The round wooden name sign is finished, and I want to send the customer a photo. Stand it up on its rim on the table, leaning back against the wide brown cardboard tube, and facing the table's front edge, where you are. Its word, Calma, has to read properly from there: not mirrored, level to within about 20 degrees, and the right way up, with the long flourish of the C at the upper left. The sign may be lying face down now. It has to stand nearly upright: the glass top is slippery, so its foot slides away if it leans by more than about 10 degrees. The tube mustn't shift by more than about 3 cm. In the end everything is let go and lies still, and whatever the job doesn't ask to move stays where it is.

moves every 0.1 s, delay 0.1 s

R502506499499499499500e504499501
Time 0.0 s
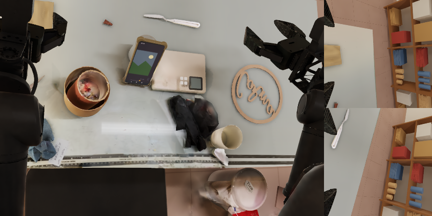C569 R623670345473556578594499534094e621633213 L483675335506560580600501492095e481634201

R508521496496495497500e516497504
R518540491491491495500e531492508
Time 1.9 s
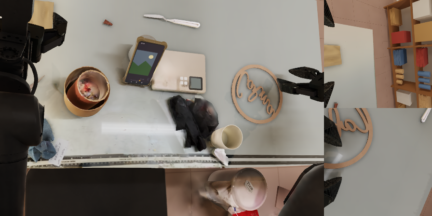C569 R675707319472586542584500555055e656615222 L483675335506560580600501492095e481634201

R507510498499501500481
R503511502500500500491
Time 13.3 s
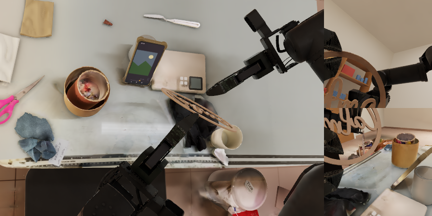C569 R594680293428551453542586528030e648605261 L568645274550450571551583522011e475630188

R502500502 L477508492492495502490
L469512487489494503490
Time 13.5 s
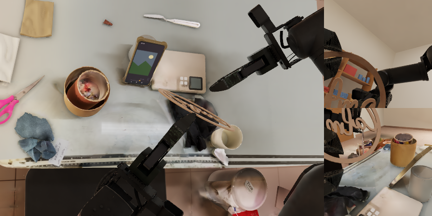C569 R594680294428551453542586528030e648604262 L565645273549453573550584521011e473629186

Re503493504 L467511487488493503490
Re504492504 L473509489490494502490
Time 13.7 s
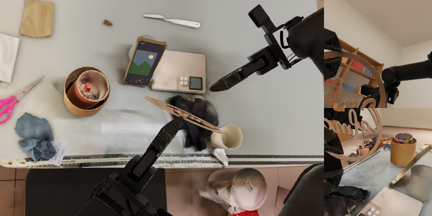C569 R594680294428550453542586528030e648603262 L558647272546459579547587517011e469625181

R504500500 L473509489490495502490
L468511490489494502490
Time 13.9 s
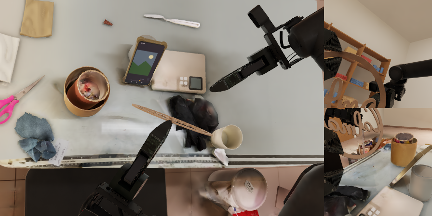C569 R594680294428551452543586528030e648602263 L553649270544466583545588513011e466622177

L467511490489493503490
L467512493489493503490
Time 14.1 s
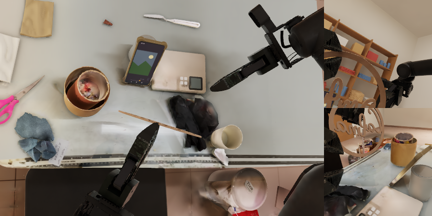C569 R594680294428551453543586528030e648602263 L546651268540473587543590508011e462618173

L465512496489493503490e481481491
L464512497490493504490e481482493
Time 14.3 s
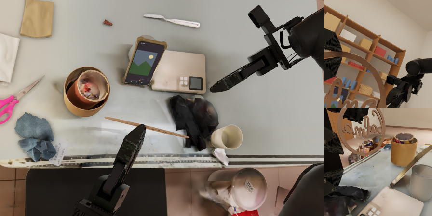C569 R594680294428551452543586527030e648602263 L539653268536481591541591503011e459614171

L479507497494496503490
L479509502495496503490
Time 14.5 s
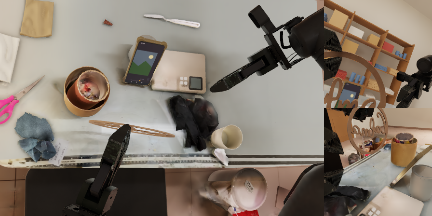C569 R594680294428551452543586528030e648602263 L532656267532488594538592499011e455611169

Re502494503 L471512508494495503490
Re502494504 L467513509494495504490
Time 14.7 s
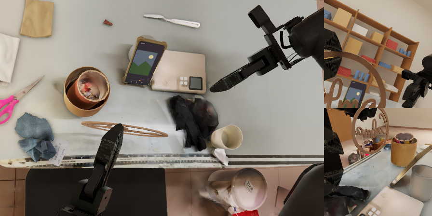C569 R594680293428550452542586527030e649601263 L526658269529492595536593497011e453609169

R502500502 L477509506495496503490
R500500501 L482508507497497503490
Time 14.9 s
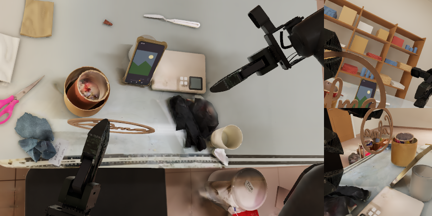C569 R595680294428551452543586528030e649601264 L522659271527495596535594495011e452608169

L484508508498497503490
L484508508498497503490
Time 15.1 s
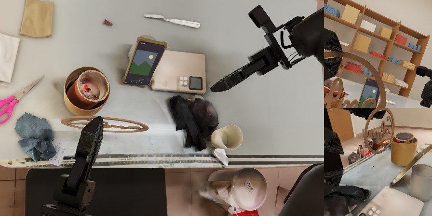C569 R595680294428551452543586528030e649601264 L519661272525497597533594494011e451607169

L487507507498498502490
L489505506
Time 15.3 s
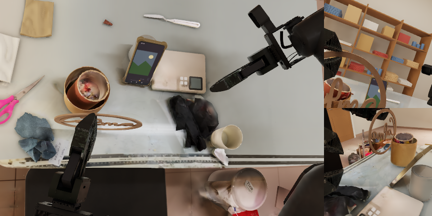C569 R594680294428551452543586528030e649600264 L516662274523499597532595493011e451607170

L491504505499499501490
L493504504499499501490
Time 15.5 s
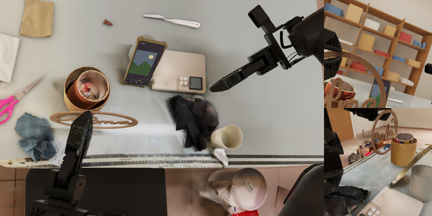C569 R594680294428551452543586528030e649600264 L514663275522500597531595493011e450607170

L494504504499499502490
L493504504499499502490
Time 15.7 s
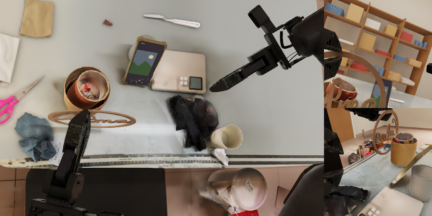C569 R594680294428551452543586528030e649600264 L513664275522500598531595493011e450607170

L493504504499498501490
L495503503
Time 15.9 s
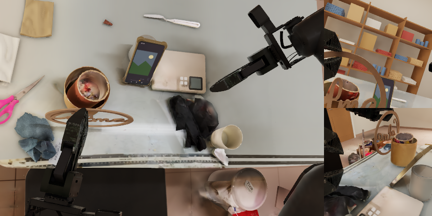C569 R594680294428551452543586528030e649600264 L512664276521501598530595492011e450607171

L497502502
L498502501
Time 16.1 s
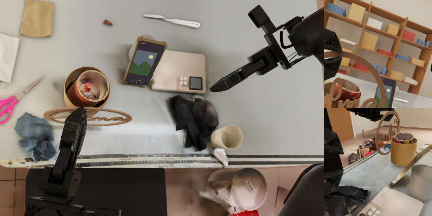C569 R594680294428551452543586528030e649600264 L512664277520501598530595492011e450607171

hold
hold
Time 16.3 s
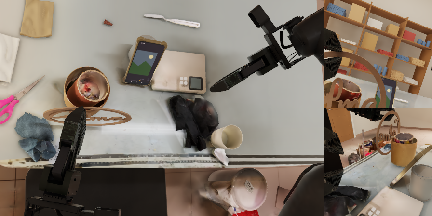C569 R594680294428551452543586528030e649600264 L511665277520502598530595492011e450607171

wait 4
L501502504500500501490
L501504507500500502490
L501503507
